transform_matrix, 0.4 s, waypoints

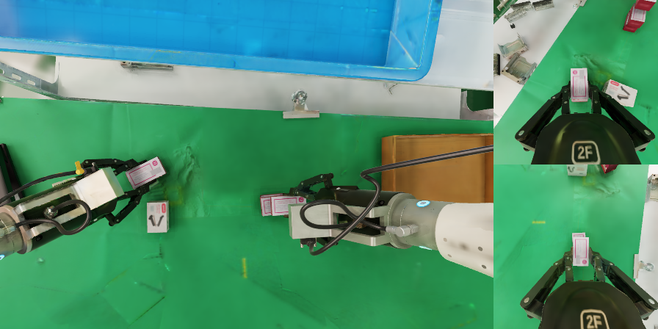R 380 -148 63, -2 42 -91, 100 4 0, 35. L 445 129 22, 28 -58 -77, -90 -43 0, 36. Camera 467 -11 679, -1 -9 -100, -2 -100 9
right matrix: -0.040 0.999 -0.018 0.380 0.907 0.044 0.419 -0.148 0.420 0.000 -0.908 0.063; gripper: 0.035
left matrix: 0.328 -0.903 0.278 0.445 -0.694 -0.430 -0.577 0.129 0.641 -0.004 -0.768 0.022; gripper: 0.036

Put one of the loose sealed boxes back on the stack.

right matrix: -0.041 0.999 -0.019 0.380 0.906 0.045 0.421 -0.147 0.421 0.000 -0.907 0.063; gripper: 0.026
left matrix: 0.211 -0.961 0.177 0.438 -0.737 -0.276 -0.618 0.048 0.643 0.000 -0.766 0.023; gripper: 0.026
